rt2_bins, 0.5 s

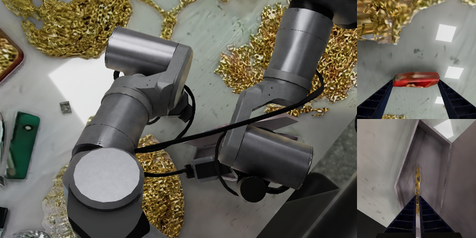R 177 -22 19, 7 -6 -100, 80 -59 9, 8. L 381 -6 16, 0 -1 -100, 100 -3 0, 83. Camera 187 169 973, 15 -17 -97, -75 -66 0

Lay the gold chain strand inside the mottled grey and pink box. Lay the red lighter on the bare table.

0 128 129 126 128 128 127 200 128 128 127 128 128 128 8
